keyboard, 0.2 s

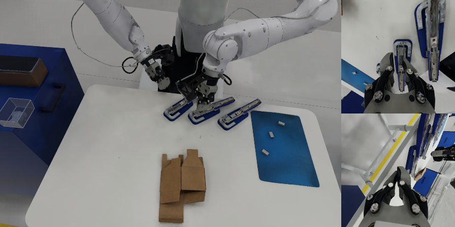R -7 699 654, 57 63 -52, 47 -78 -42, 0. L 135 665 517, -16 94 -31, -45 21 87, 17. Camera 729, 2 81 59, 100 -3 0

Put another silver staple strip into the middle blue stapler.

L> d28 r9 s3 k1 e4 z4
